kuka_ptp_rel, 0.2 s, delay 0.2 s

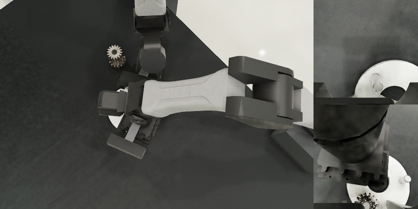R joints 50 117 33 37 12 13, 253 -73 30, 60 37 -71, 53 -85 1, 74. L joints -49 146 104 -45 -9 -73, 288 -25 15, 15 8 -99, 40 -92 -1, 42. Camera 362 95 846, -13 -14 -98, -73 68 0

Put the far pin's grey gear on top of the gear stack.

R: PTP_REL {A1 -0.05, A2 0.02, A3 -0.06, A4 0.34, A5 0.04, A6 0.01}
R: GRIP(71.8)
L: GRIP(31.4)
